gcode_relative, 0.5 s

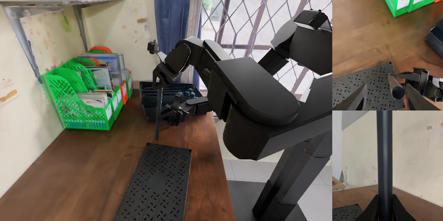R 543 20 242, 57 74 36, 77 -63 8, 16. L 540 41 401, 55 -25 -80, -40 -92 1, 46. Camera 462 603 663, 8 -83 -55, -100 -9 0

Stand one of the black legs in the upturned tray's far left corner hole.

T1 G91 G1 X-0.1 Y1.2 Z0.4 A0.0 B0.0 C0.0 S0.0
T2 G91 G1 X0.9 Y0.6 Z0.3 A0.0 B-0.1 C-0.1 S46.0
